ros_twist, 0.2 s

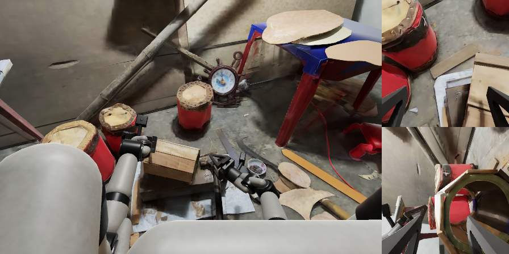R 522 -32 263, 73 68 -11, -4 -12 -99, 50. L 589 273 312, 73 12 -67, -3 -98 -21, 89. Base. Camera 64 61 936, 70 0 -72, 0 -100 0

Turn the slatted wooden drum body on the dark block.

right_twist: {linear: {x: 0.005, y: 0.031, z: -0.015}, angular: {x: 0.19, y: 0.03, z: 0.00}}
right_gripper: {position: 0.050}
left_twist: {linear: {x: 0.000, y: 0.000, z: 0.000}, angular: {x: 0.00, y: 0.00, z: 0.00}}
left_gripper: {position: 0.089}
cmd_vel: {linear: {x: 0.000, y: 0.000}, angular: {z: 0.00}}
